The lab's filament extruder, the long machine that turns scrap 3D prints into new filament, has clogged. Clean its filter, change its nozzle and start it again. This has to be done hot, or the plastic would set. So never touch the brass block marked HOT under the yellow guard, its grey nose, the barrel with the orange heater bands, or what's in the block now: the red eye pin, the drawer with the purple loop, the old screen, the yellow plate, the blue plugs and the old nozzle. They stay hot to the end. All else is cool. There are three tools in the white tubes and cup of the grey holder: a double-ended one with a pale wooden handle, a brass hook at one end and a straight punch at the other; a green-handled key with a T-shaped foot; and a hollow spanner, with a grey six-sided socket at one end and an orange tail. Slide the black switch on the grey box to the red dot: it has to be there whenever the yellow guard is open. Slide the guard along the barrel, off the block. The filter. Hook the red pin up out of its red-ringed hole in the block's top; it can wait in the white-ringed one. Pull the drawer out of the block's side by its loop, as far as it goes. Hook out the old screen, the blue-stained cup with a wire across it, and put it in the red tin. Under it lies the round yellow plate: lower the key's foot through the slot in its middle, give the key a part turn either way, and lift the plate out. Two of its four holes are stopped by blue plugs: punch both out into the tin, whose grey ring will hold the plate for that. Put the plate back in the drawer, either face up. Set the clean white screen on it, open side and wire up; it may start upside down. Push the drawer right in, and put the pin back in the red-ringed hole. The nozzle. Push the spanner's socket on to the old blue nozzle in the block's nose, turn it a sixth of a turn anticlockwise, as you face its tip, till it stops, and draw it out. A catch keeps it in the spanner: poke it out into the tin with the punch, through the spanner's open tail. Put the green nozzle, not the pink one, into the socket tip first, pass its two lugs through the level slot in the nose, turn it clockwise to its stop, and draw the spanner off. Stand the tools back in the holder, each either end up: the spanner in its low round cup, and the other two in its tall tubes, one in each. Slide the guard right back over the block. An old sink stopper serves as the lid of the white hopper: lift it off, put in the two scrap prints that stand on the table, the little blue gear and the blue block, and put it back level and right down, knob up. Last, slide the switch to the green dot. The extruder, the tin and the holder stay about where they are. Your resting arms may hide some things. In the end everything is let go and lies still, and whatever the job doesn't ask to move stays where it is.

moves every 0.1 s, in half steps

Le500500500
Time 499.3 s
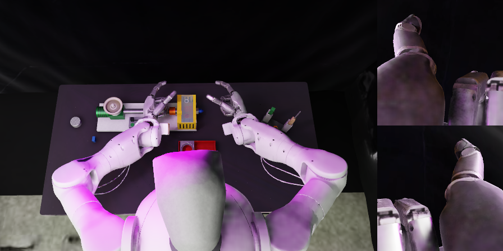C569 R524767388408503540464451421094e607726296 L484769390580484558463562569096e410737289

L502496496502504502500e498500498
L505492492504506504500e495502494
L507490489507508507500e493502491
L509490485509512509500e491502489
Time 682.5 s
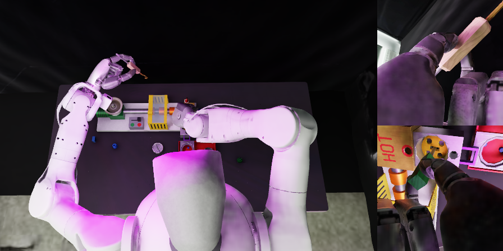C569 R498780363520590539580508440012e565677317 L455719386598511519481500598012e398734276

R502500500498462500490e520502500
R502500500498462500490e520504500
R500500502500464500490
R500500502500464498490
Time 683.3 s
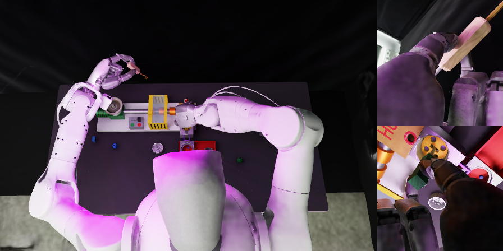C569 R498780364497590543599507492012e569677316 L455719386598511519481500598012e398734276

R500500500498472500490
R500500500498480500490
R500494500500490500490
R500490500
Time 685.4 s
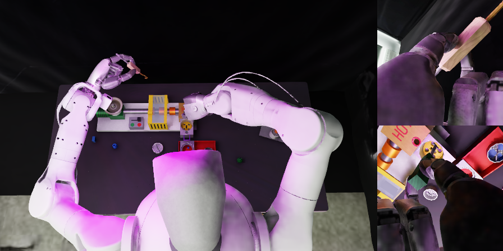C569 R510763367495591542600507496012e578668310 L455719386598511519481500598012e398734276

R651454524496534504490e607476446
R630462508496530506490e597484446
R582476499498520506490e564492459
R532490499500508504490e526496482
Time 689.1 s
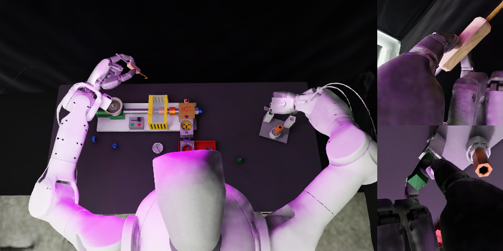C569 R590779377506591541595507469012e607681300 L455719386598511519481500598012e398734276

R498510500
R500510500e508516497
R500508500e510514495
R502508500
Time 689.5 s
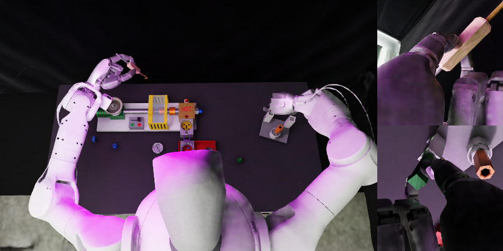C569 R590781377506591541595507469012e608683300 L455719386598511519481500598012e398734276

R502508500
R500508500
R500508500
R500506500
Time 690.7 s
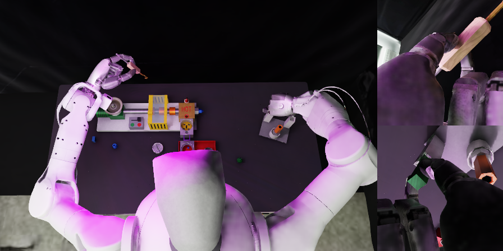C569 R590785377506591541595507469012e609686300 L455719386598511519481500598012e398734276

R500504500
hold
hold
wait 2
R500500500500502500490
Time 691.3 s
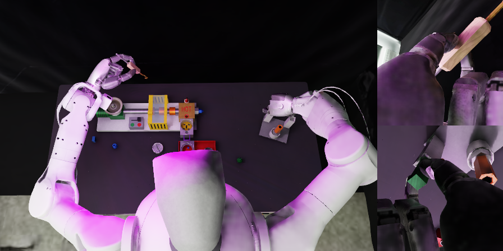C569 R590785377506591541595507469012e609686300 L455719386598511519481500598012e398734276

R500500500500506500490
R500500498500512500490
R500500498500514500490
R498500500500512500490
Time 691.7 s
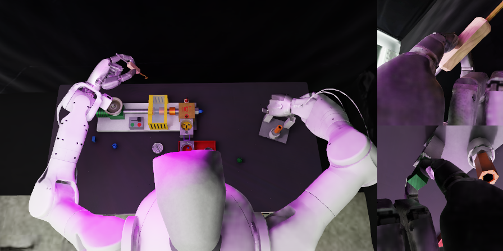C569 R590785377510591540592507462012e609685299 L455719386598511519481500598012e398734276

R498500500500514500490
R498500500500514500490
R500500500500514500490
R500498500500514500490
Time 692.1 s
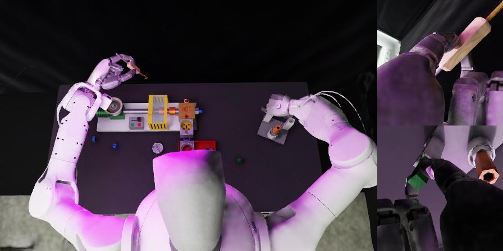C569 R589785377514591539588507452012e610684298 L455719386598511519481500598012e398734276

R500498498500514500490
R498500500500512500490
R498500500500510500490
hold
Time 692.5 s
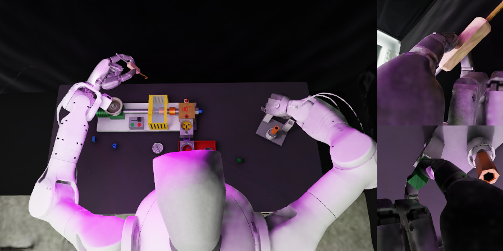C569 R589785377517591538584507446012e611683298 L455719386598511519481500598012e398734276

hold
hold
hold
R500500500500496500490
R500500500500492500490
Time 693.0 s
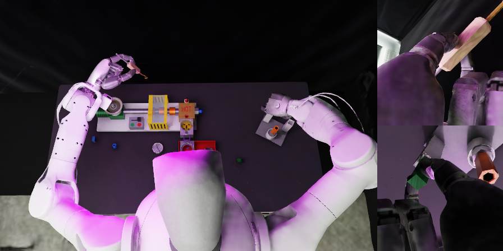C569 R589785377516591538585507447012e611683298 L455719386598511519481500598012e398734276

R500502500500490500490
R500502500500490500490
R500502498500494500520
R500502498500498500520
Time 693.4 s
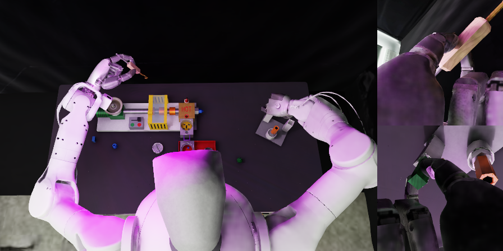C569 R589785377514591539587507451019e610684298 L455719386598511519481500598012e398734276

R500500500500498500516
hold
hold
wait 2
R498494496
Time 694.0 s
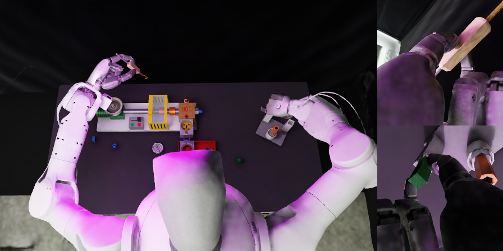C569 R589785377514591539587507452028e610684298 L455719386598511519481500598012e398734276

R498488494
R499480492
R497474490
R497472490
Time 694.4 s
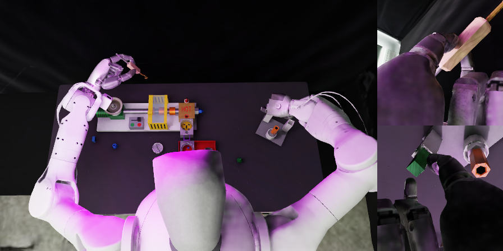C569 R588781375514591539587507452028e612681295 L455719386598511519481500598012e398734276

R498484496
R500490496
R500486494
R500490496
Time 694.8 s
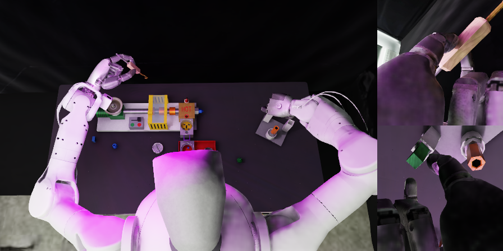C569 R588778374514591539587507452028e613679293 L455719386598511519481500598012e398734276

hold
hold
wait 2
R496500504498502498500e498502502
R479498512496502496500e495506508
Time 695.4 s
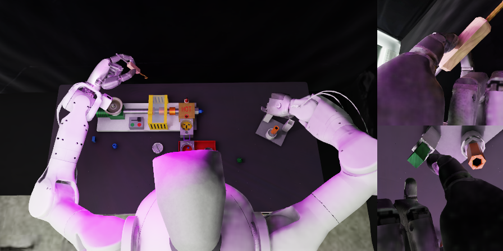C569 R587778374516591538587506451028e613679294 L455719386598511519481500598012e398734276

R456494519492500495500e493512515
R440488521489502493500e490518519
R432484519487504493500e488522519
R427480512484506497500e488524521
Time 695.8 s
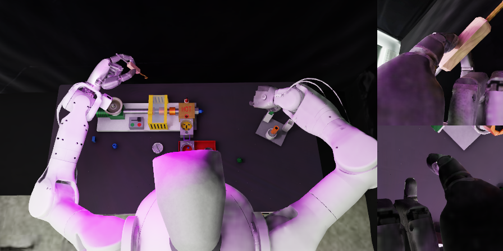C569 R574775378521593530586497449028e611683297 L455719386598511519481500598012e398734276

R429476506484506499500e488524519
R438474499484506499500e489522515
R452478496486504501500e491518511
R470488496492502501500e495512508
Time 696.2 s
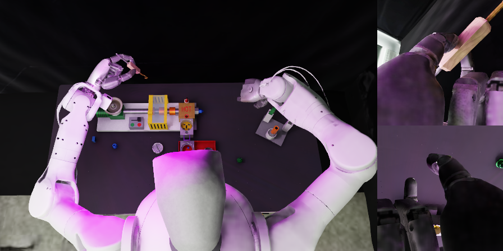C569 R563770378522596519584492446028e609687300 L455719386598511519481500598012e398734276

R488496497e498504504
hold
hold
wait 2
R488502499498500500500e494504505
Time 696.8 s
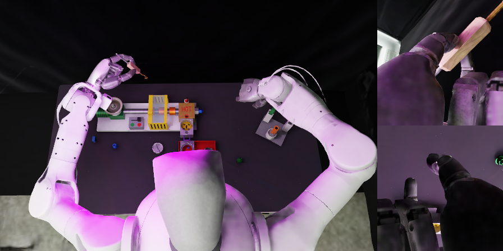C569 R561770378522596518584491446028e608688301 L455719386598511519481500598012e398734276

R456510500494502502500e482514519
R414520495490504503500e465528535
R377528486484506503500e448542544
R346532470478506504500e436556549
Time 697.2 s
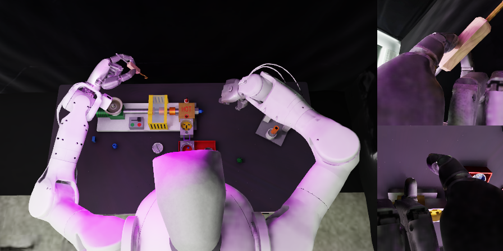C569 R541774376521598508582487444028e600695308 L455719386598511519481500598012e398734276

R328534448473506508500e426570546
R323532428467506511500e423578536
R331526412463506513500e422582526
R349516406463506511500e427580514
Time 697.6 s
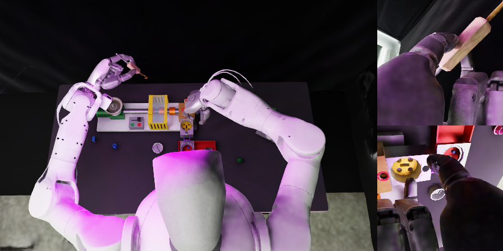C569 R505780360513598482580479444028e584710315 L455719386598511519481500598012e398734276

R379506412465506509500e435570505
R411500429471504508500e450554500
R449498458482502505500e470532498
R481500484494500502500e486512499
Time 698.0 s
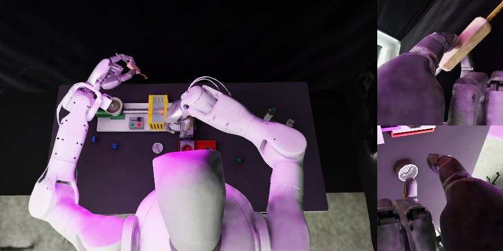C569 R489780348508593465580473447028e575720315 L455719386598511519481500598012e398734276

R496500498
hold
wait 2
L502508498500498502490e498502496
L509530493495496508490e497508486
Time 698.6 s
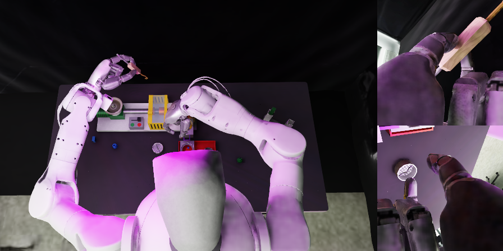C569 R489780347508593465580473447028e575721315 L455720386597513519480500598012e398735275

L513560483491492513490e496518474
L518584471489488517490e495524459
L521598460486486521490e492526447
L520604449486482523490e491524439
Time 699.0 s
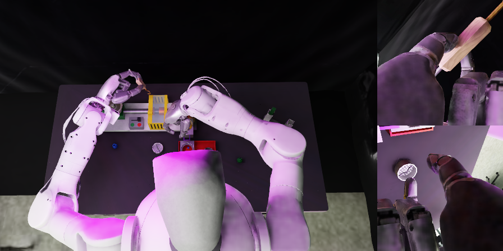C569 R489780347508593465580473447028e575721315 L459738379592528527471505596012e396739266

L519602437486480523490e492522431
L518592427486480523490e492516427
L516576421490480523490e490508427
L515558417492482519490e490500427
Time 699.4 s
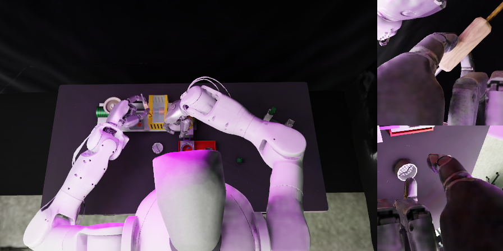C569 R489780347508593465580473447028e575721315 L463756364581546537456506590012e395742251

L515540417493482515490e492494431
L514524421495484512490e493490439
L512512431497486508490e492486447
L511504443500488506490e493486459
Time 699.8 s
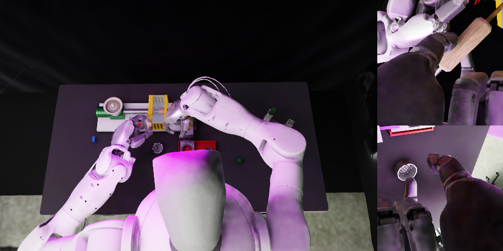C569 R489780347508593465580473447028e575721315 L466760348572553544445504584012e393740239

L508500456500492504490e496488470
L504498474e497492482
L501498492e498496494
L500500500
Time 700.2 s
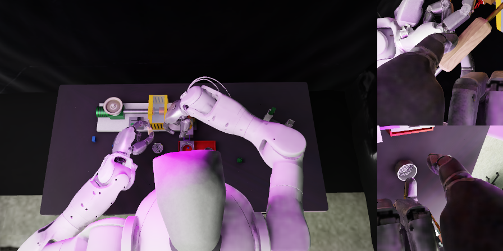C569 R489780347508593465580473447028e575721315 L467760344570554546443504582012e393740235

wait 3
L498512502502496500490e508510495
L500544506504490498490e527536486
L510578505504486498490e550560478
L526590496506486498491e566568473
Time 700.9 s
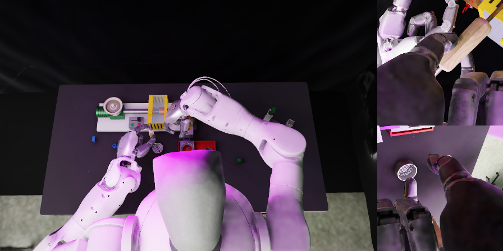C569 R489780347508593465580473447028e575721315 L468772344566552553437501578012e399747233

L539582487506490498491e566560475
L535554487e545538484
L518520495e518514495
L504502500
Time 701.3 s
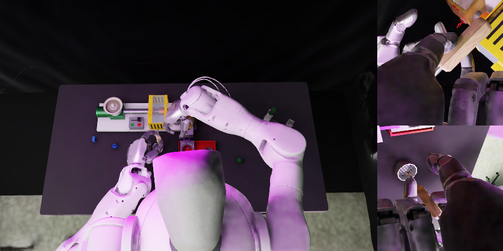C569 R489780347508593465580473447028e575721315 L473781343565551556435500576012e408754230

hold
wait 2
L500508500502500498491
L500516500502502498491
L500520500
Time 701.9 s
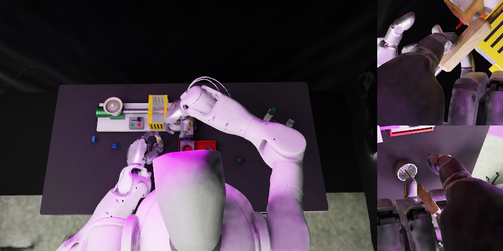C569 R489780347508593465580473447028e575721315 L473783343566550556435500576012e408755230

L500520500
L502522500e517512489
L502522500e519512489
L494514496
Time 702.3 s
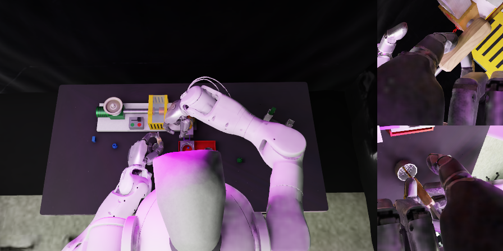C569 R489780347508593465580473447028e575721315 L473787343566550556435500576012e410756228

L489504493
L489496493
L490488495
L496480498
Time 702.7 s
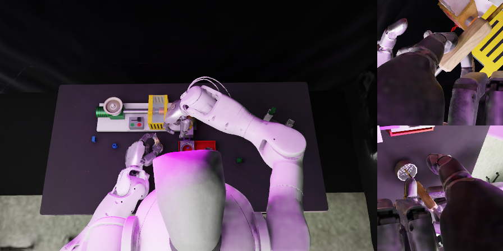C569 R489780347508593465580473447028e575721315 L471786342566550556435500576012e409755227

L500476500
L500476500e505500492
L500476500e507502491
L502478500
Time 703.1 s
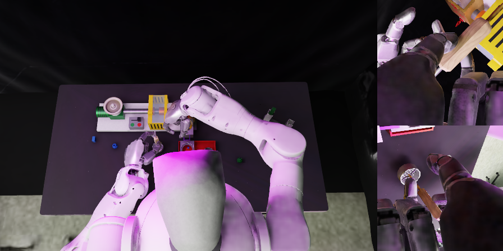C569 R489780347508593465580473447028e575721315 L471781342566550556435500576012e409754226

L502480500
L500488500
hold
hold
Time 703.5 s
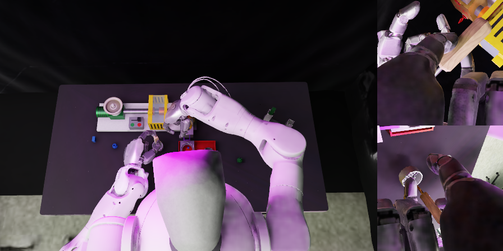C569 R489780347508593465580473447028e576721315 L471779342566550556435500576012e408754226

hold
R500498504498506504500e504506496
R501488518493522513500e519516489
R509476539488542521500e538530479
R527468558486560527500e551538468
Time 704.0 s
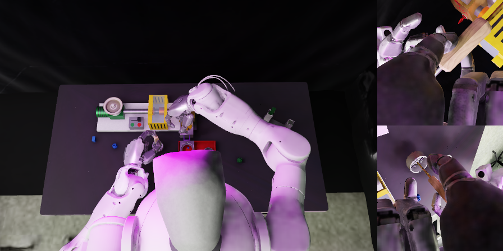C569 R490775354488591460569479431028e580725312 L471779342566550556435500576012e408754226

R554466571480570526500e562542459
R584470577478572524500e564540453
R603476570476568520500e562534451
R608484557477560514500e554526452
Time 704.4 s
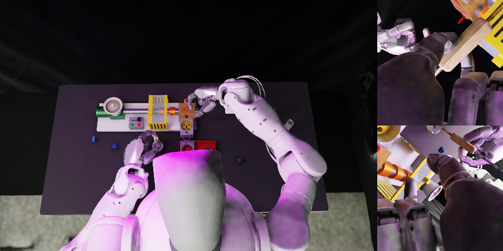C569 R507769369453579462530474408028e593733303 L471779342566550556435500576012e408754226

R593490540481546509500e541518461
R561496521490526503500e524510476
R524498506496510502500e509504491
hold
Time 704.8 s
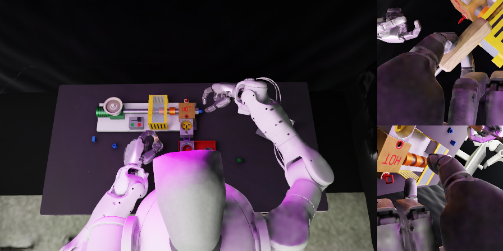C569 R518768373444575465515468406028e598735298 L471779342566550556435500576012e408754226

hold
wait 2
L506496504500502498491e499502508
L523482518500508496491e496506528
L544462532500516494491e494508552
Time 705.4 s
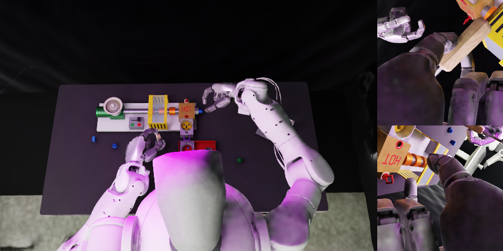C569 R518768373444575465515468406028e598735298 L474776344570549553439501579012e408754231

L557446539500520494491e492508570
L561438537502522496491e490502579
L560436533502524498491e489496581
L552442526502524502491e490492575
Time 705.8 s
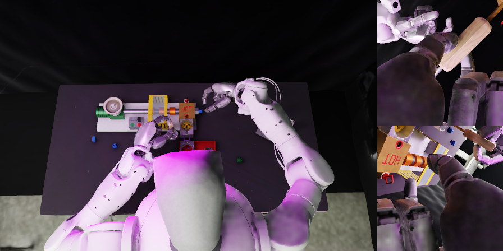C569 R518768373444575465515468406028e598735298 L487764351579547540453503588012e406755246

L541454517502518502491e493490560
L523472510500510502491e495492536
L510488505e499496514
L502496502
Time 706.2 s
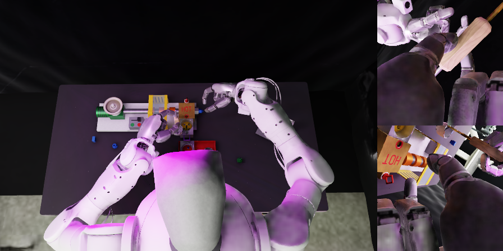C569 R518768373444575465515468406028e598735298 L491759353581548535459502591012e405753253

hold
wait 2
L508504503500504500491e501498508
L525514514500512502491e501496532
L542524525502522504491e503488560
